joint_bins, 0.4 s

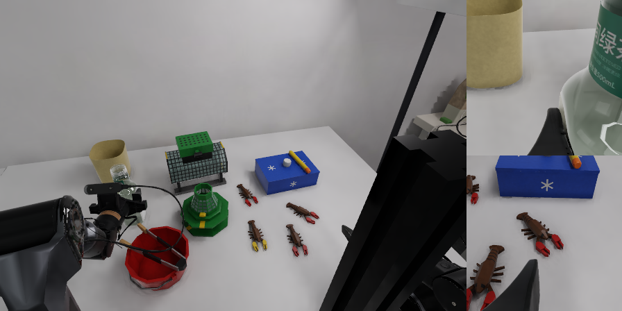R joints 2 3 0 2 22 -3, 177 -284 138, 92 4 -38, 6 -100 5, 100. L joints 7 101 -34 20 -48 -11, 437 297 116, 95 -13 -30, -13 -99 0, 60. Camera -143 116 650, 78 -18 -60, -22 -98 0

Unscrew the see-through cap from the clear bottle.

150 186 62 142 150 148 233 91 97 134 90 139 187 49
